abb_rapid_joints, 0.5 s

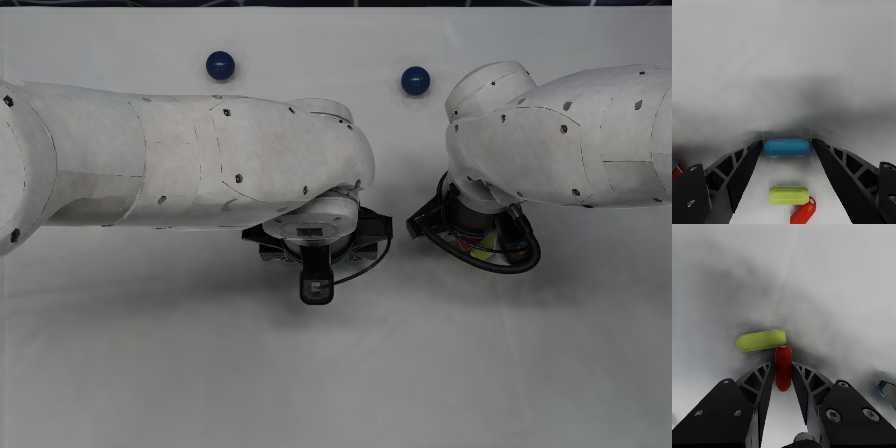R joints 19 -75 -66 -88 -33 -33 11, 417 -136 19, 0 0 -100, -43 90 0, 17. L joints -13 -86 52 -87 -4 -15 -39, 384 17 19, 0 0 -100, 0 100 0, 61. Camera 148 -4 847, 31 1 -95, 0 -100 -1
T_ROB_R: MoveAbsJ [19.1,-75.5,-65.7,-88.1,-33.5,-32.7,10.7], vmax, fine, tool0;
T_ROB_R: g_MoveTo 17.4;
T_ROB_L: MoveAbsJ [-13.0,-85.8,52.1,-87.3,-3.6,-14.5,-39.1], vmax, fine, tool0;
T_ROB_L: g_MoveTo 61.3;

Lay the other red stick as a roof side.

T_ROB_R: MoveAbsJ [25.1,-79.1,-62.0,-86.5,-28.7,-40.2,11.9], vmax, fine, tool0;
T_ROB_R: g_MoveTo 3.0;
T_ROB_L: MoveAbsJ [-21.9,-76.4,52.4,-92.2,-9.7,-15.9,-42.6], vmax, fine, tool0;
